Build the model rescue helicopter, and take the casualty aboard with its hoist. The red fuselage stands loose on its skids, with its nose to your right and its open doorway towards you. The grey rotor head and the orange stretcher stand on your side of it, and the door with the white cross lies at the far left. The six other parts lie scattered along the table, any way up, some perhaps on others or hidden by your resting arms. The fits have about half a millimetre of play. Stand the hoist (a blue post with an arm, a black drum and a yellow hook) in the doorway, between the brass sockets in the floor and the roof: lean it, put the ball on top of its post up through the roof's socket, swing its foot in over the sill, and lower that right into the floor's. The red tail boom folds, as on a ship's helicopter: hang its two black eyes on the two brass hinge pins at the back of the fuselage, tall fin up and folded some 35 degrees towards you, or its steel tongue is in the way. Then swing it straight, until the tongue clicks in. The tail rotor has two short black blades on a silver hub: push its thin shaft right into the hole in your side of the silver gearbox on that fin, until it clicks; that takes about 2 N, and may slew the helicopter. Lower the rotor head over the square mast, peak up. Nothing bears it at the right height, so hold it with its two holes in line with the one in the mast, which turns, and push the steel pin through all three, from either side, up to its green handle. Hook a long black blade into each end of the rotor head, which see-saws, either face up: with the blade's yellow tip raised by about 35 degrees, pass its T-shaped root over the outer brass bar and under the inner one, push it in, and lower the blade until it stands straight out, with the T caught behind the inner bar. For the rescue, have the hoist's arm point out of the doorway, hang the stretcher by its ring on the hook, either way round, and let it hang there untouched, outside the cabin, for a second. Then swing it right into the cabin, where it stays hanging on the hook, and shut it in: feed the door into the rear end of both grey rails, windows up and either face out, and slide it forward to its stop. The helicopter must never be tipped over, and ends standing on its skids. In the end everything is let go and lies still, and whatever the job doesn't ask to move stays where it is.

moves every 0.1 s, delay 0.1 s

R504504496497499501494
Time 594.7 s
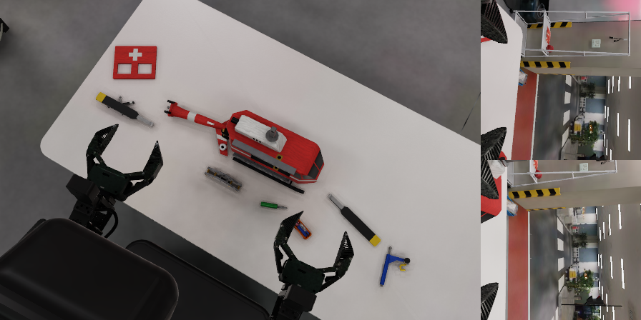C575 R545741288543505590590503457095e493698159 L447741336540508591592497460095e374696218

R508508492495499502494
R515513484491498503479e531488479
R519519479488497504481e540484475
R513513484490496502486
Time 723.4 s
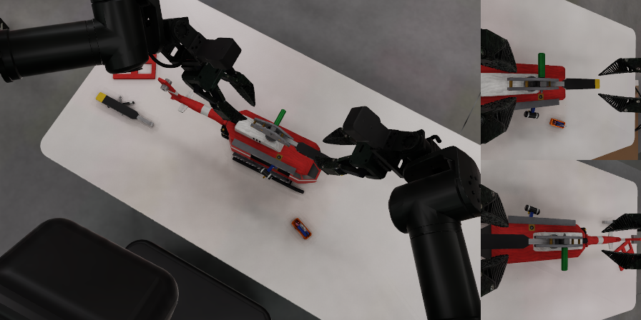C575 R542739320448580529548499588036e567667217 L504738340560574468452501412033e391664324

L474512502502500504500
L468514501502500505500
L469514502502500505500
L469514501502500505500
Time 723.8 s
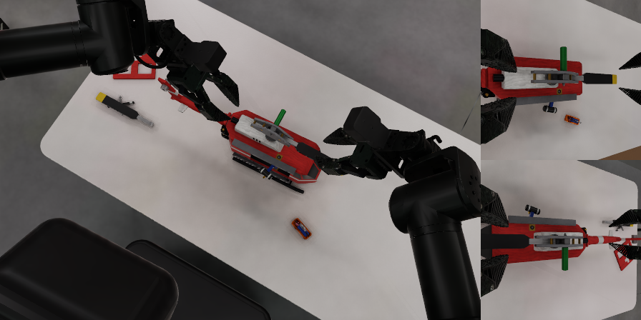C575 R542739320448580529548499588036e567667217 L493742341555578471452501412033e385662324

L467515501502500505500
L465516502502500505500
L466515502502500505500
L466515501502500505500
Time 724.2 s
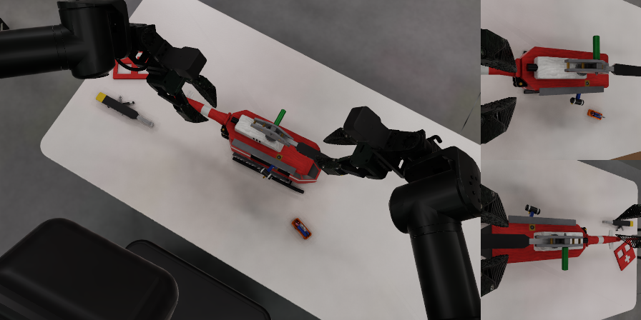C575 R542739320448580529548499588036e567667217 L480748342550583474452501412033e378661322

L466515501502500505500
L466515501502500505500
L465515501503500505500
L466515501502500505500e483501491
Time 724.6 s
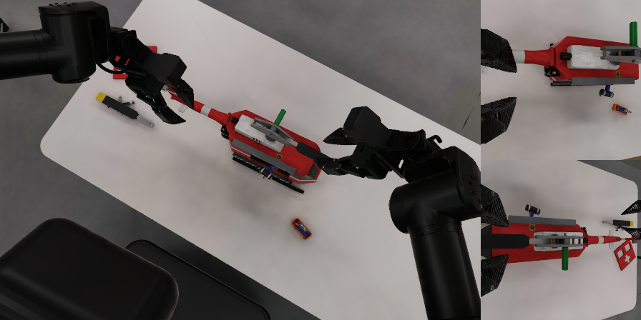C575 R542739320448580529548499588036e567667217 L466754344544587478453501412033e371660319

L466515500502500505500e484502491
L466515501502500504500
L466514501502500504500
L466515502502500505505
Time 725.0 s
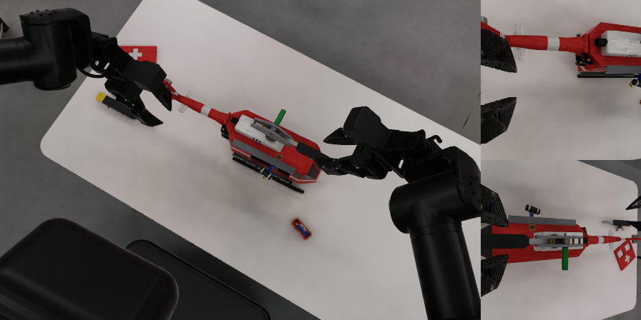C575 R542739320448580529548499588036e567667217 L452759345538590481453501412033e365659316

L466515501502500505505
L466515501502500505500
L465515501502500505500
L466515501502500505500
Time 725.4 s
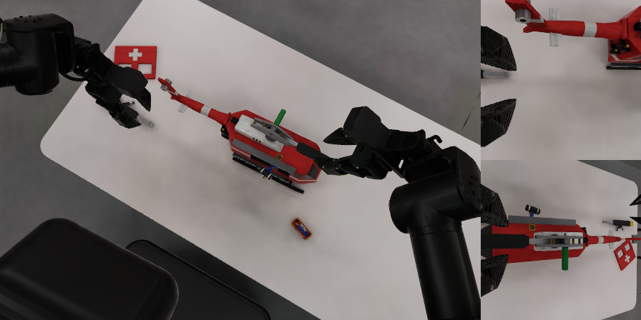C575 R542739320448580529548499588036e567667217 L439765346532593484452501412037e360658314

L466515502502500505500
L465516502502500505505
L464516502503500506505
L464515502502499506500
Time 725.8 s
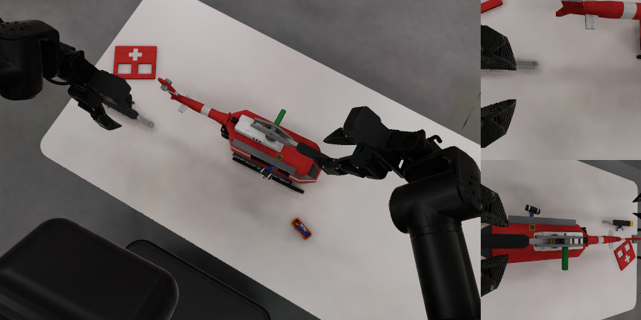C575 R542739320448580529548499588036e567667217 L425771348525596488452501412040e356656311

L465515502502499505505
L464516504503500505500
L467515503502500505500
L479513512501500504500
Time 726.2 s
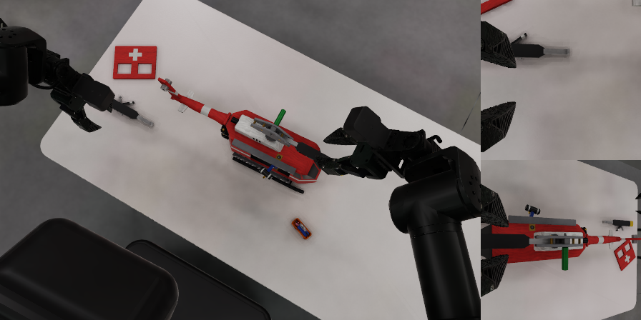C575 R542739320448580529548499588036e567667217 L412776349518598491452501412045e355657310

L488513523501500503500
L501509526
L507505523e515515506
L511502519e513513504
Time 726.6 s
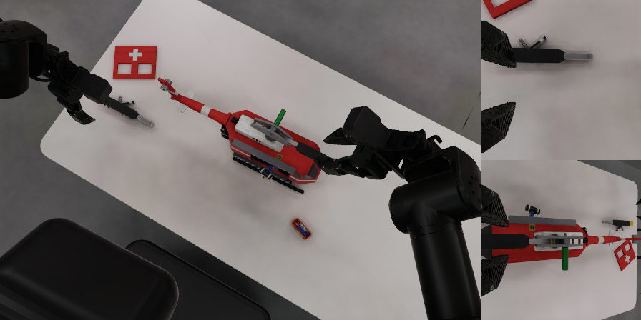C575 R542739320448580529548499588036e567667217 L411779358516598492451501413045e359660312

L508503514
L506503511
L504501509
L504500508
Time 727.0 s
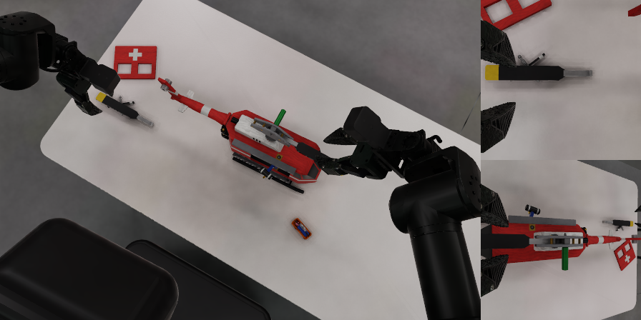C575 R542739320448580529548499588036e567667217 L414781363516598492452500412045e363663313

L503500508
L504500508
L504501508
L504501507
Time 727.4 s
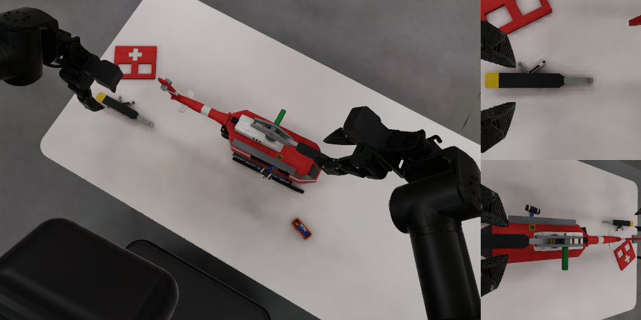C575 R542739320448580529548499588036e567667217 L415781365516598492452500412045e365664314

L503500505
L501499502
hold
hold
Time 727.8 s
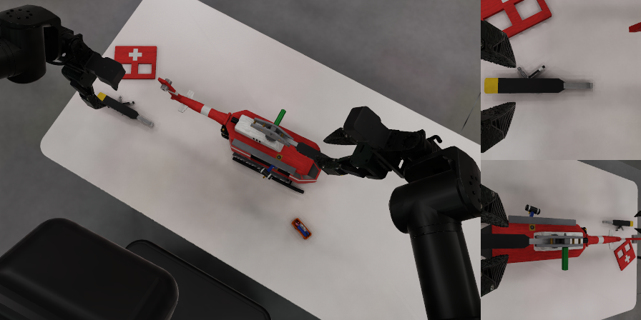C575 R542739320448580529548499588036e567667217 L416781366516598492452501412045e367665315

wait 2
L497504502501500502500
L495508502502500504500
L492515502503500506500
L490518502504500507500
L492516500502500506500
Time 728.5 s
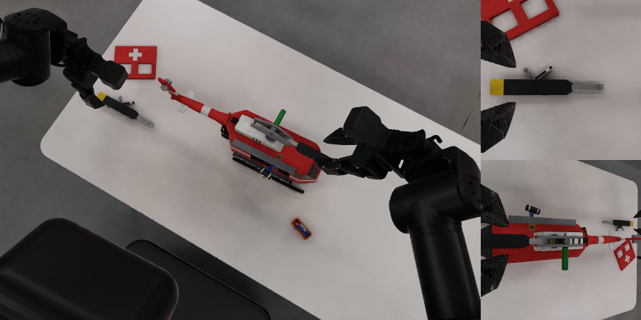C575 R542739320448580529548499588036e567667217 L413785368508600497452501412045e368666315

L494514500501500504500
L495513501501500503500
L495513500501499503500
L497509499
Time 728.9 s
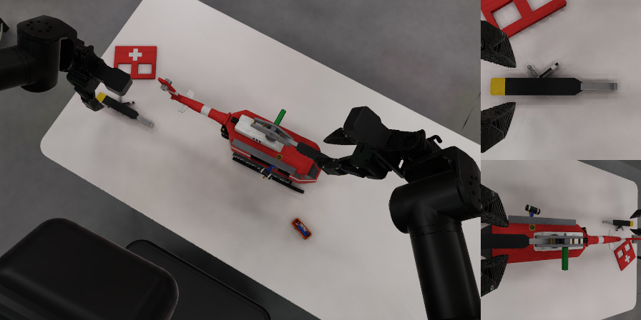C575 R542739320448580529548499588036e567667217 L411790369504600499452501412045e371669316

L498507498
L498508499
L499509499
L499508498
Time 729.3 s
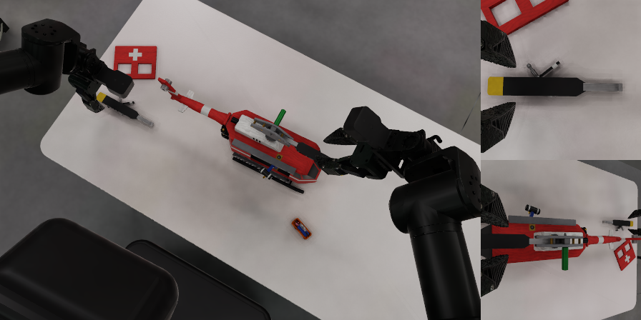C575 R542739320448580529548499588036e567667217 L411793369503600499453500412045e373670316

L499507498
L499506498
L500504499
L499503499
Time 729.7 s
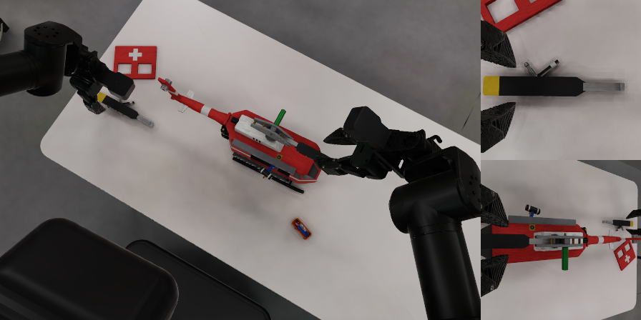C575 R542739320448580529548499588036e567667217 L411794369503600499453500412045e374671315

L499502499
L499502499
L500502499
L500502498
